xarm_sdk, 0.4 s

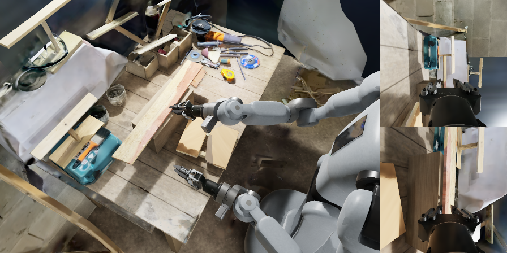R 705 -19 154, 89 2 -46, 46 1 89, 22. L 551 213 148, 100 -3 0, 0 0 100, 34. Camera 290 566 1130, 26 -47 -84, -88 -47 -1
right.set_servo_cartesian([704.6, -19.4, 153.7, 117.3, 0.0, 91.0])
right.set_gripper_position(187)
left.set_servo_cartesian([550.8, 213.4, 147.8, 90.0, 0.0, 88.3])
left.set_gripper_position(283)

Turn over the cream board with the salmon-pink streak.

right.set_servo_cartesian([695.5, -20.3, 155.5, 119.0, -0.2, 91.0])
right.set_gripper_position(188)
left.set_servo_cartesian([550.9, 213.4, 147.9, 90.0, 0.0, 88.4])
left.set_gripper_position(287)
